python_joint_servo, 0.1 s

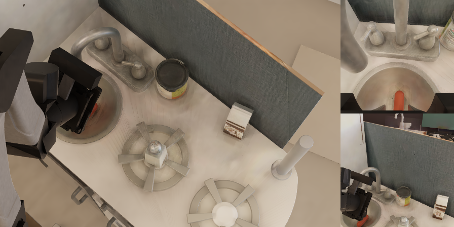R joints 31 122 20 55 15 20, 270 125 6, 69 11 -72, 11 -99 -4, 38. Camera 96 -246 1054, 25 20 -95, 63 -78 0
arm.servo_j([0.533, 2.134, 0.341, 0.952, 0.257, 0.342])
arm.gripper.move(0.038)

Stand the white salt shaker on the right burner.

arm.servo_j([0.343, 1.646, 0.341, 0.411, 0.110, 0.196])
arm.gripper.move(0.058)
